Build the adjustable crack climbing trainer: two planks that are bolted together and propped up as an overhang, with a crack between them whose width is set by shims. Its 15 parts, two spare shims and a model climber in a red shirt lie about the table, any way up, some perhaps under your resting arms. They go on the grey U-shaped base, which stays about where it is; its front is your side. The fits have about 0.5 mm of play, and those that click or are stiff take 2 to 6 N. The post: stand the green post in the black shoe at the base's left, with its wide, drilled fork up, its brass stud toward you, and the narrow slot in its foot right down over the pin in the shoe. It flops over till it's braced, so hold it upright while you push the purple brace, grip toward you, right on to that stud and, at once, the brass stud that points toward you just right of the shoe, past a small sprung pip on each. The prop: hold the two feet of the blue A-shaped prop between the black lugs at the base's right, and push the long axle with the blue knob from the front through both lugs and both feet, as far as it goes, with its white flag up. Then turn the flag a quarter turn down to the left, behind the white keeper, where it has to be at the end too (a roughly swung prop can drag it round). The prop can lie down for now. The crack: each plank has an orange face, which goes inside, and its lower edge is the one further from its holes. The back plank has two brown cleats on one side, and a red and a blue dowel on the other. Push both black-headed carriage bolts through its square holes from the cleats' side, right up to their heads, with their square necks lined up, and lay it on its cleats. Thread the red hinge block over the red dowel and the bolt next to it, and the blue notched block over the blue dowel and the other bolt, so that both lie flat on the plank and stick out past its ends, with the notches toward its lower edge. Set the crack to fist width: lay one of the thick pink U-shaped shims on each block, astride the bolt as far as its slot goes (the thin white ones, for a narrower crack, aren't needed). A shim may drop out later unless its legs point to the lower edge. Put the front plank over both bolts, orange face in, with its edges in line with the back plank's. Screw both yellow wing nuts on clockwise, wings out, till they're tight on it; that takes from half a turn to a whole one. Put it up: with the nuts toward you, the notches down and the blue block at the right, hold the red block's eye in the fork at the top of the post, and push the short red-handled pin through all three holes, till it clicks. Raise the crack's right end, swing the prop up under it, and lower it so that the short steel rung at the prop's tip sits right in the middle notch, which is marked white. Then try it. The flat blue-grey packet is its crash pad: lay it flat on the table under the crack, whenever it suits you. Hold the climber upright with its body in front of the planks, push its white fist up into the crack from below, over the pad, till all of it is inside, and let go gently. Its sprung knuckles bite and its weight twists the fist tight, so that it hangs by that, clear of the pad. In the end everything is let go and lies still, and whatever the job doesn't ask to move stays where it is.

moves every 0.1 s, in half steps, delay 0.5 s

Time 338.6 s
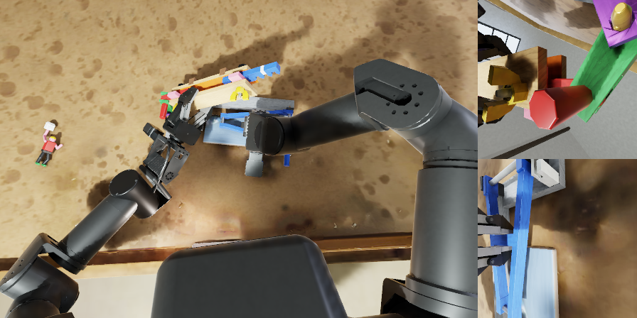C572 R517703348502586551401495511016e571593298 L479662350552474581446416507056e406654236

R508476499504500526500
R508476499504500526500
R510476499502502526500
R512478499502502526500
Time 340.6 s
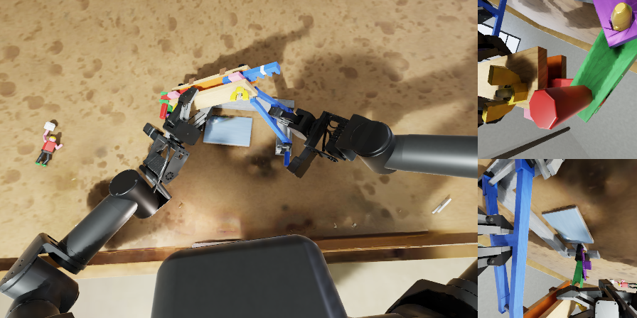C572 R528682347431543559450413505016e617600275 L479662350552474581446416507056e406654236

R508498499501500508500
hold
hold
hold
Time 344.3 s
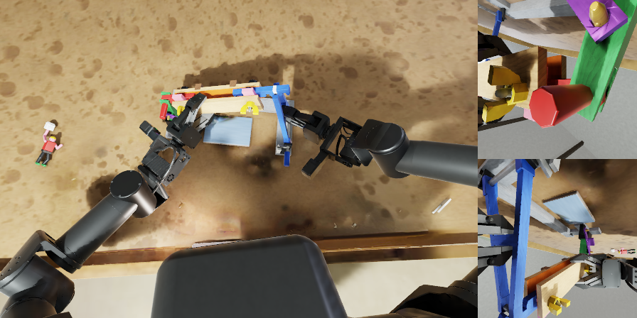C572 R533679346423525559471404503016e619604271 L482669349558485580468405505056e404652237

L500506500
L500506500
L500506500
L500506500
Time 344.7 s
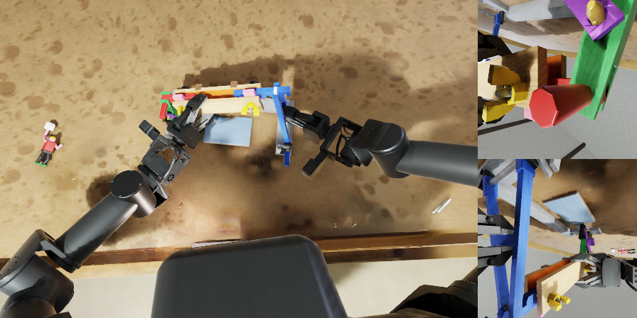C572 R533679346423525559471404503016e619604271 L482670349558485580470405504056e404652237

L500506500
L500506500
L500502500
hold
R500500500500500500514 L500500500500500500514
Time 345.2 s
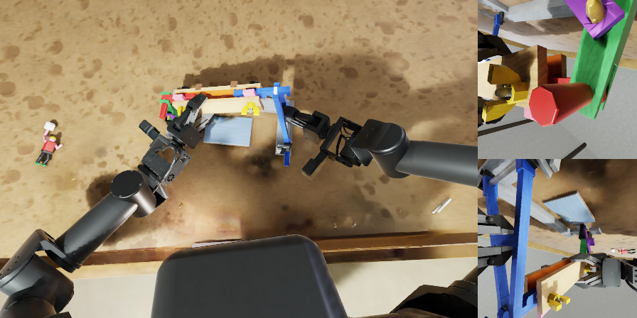C572 R533679346423525559471404503016e619604271 L482670349559485580471404504056e404652237

R500500500500500500514 L500500500500500500514
R500500500500500500511 L498498500498500498510
hold
hold
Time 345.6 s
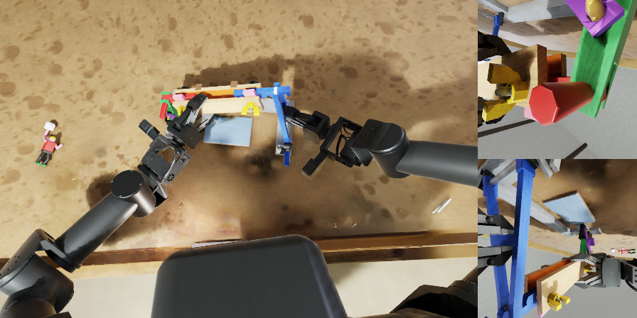C572 R533679346423525559471404503016e619604271 L482670349559485580472404503057e404652237

hold
hold
hold
hold
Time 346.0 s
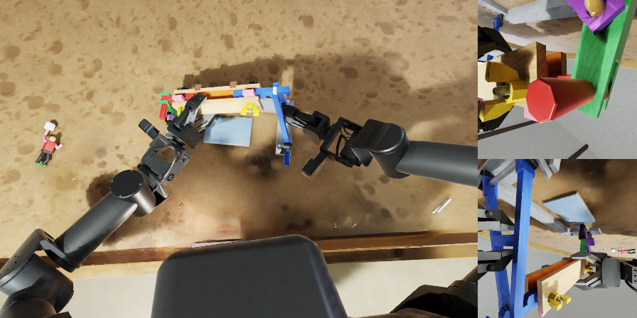C572 R533679346423525559471404503028e619604271 L482670349559486579473404504068e404652237

hold
hold
hold
R509496493 L493504489
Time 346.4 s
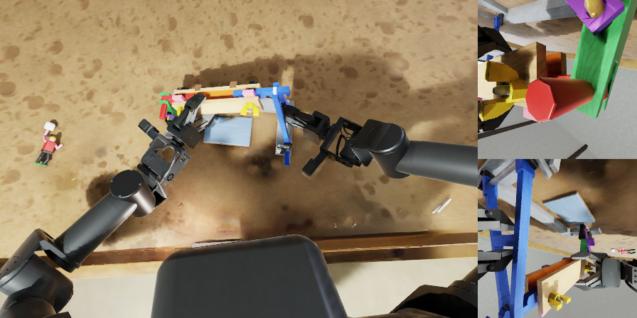C572 R533679346423525559471404503028e620604271 L482670349559486580473404504068e403652237

R519492484 L486506479
R534490473 L471512461
R541486467 L464514451500498502500
R536488473 L464516455499494508500
R528490480 L467512461499492514500
R515494489 L469506467498492520500
R504498496 L469504469498490526500
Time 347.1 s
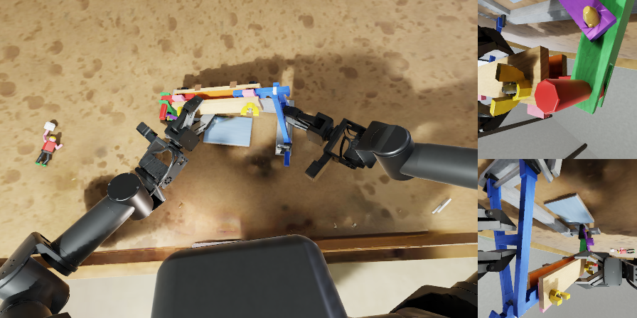C572 R537678343423525559471404503028e622603268 L479670345559485579472404503068e401651233

L463502469497488530473
L461504466495488530473e471476459
L455504468495488532482e473472462
L451506468495488534500
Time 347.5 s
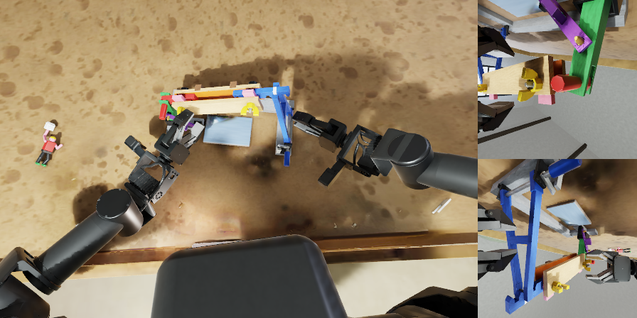C572 R543676339424525559471404503028e627602261 L472672337556491582481402503068e394647226

L450506470495490536500
L452506472495490534500
L452508474493492532500
L454510476493494532500
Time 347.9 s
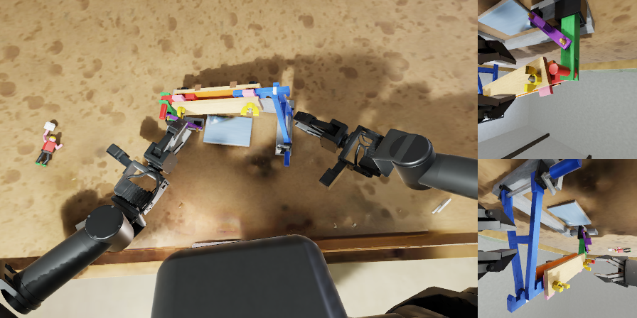C572 R543676339424525559471404503028e627602261 L465672332550503586500400504045e389642220

L454508480493494532500
L456508480494494528500
L457506482494496526500
L459508484494498526500
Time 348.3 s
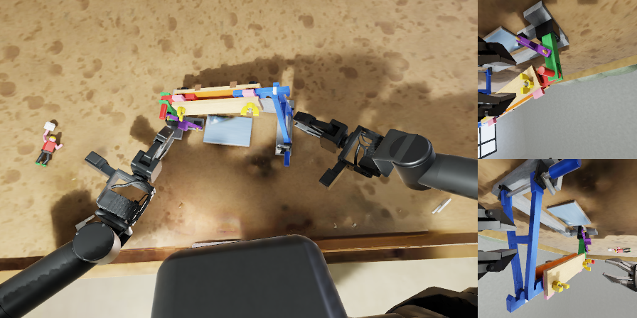C572 R542676339424525559471404503028e627602261 L455673326541518590524403508042e383635215

L457508486494498526500
L455508486492496527500
L459506488492498525500
L462504493494498522500
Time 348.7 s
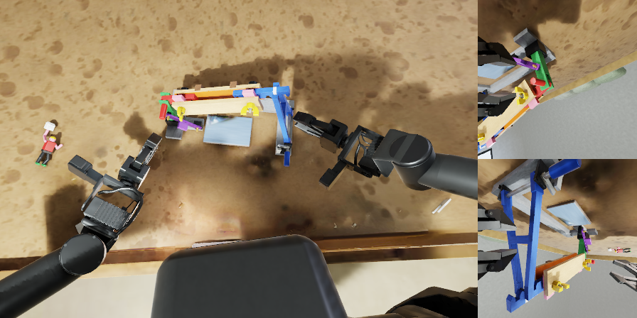C572 R542676339424525559471404503028e627602261 L446674323532530590544411513042e379627212

L460506493494500524500
L459506490492500523500
L459506490490500523500
L460504493492500523500
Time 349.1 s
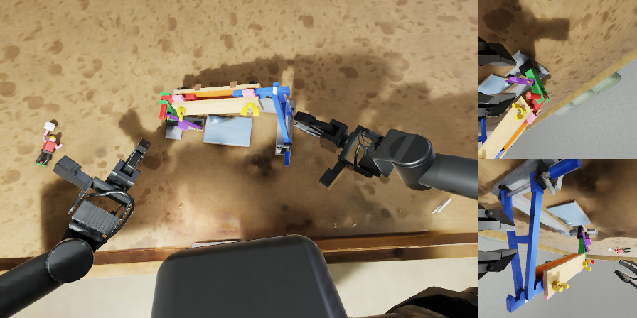C572 R542676339424525559471404503028e627602261 L437676319524540588560422519042e376619211

L460502497494500524500
L460504497492500521500
L458504496490502521500
L454504498490502525500
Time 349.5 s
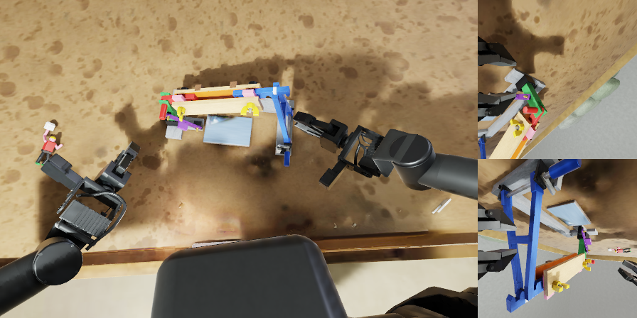C572 R542676339424525559471404503028e627602261 L428678317516550585573436524042e374612211

L456504500492502523500
L462502501492502519500
L456504500490502521500
L452504502488502525500
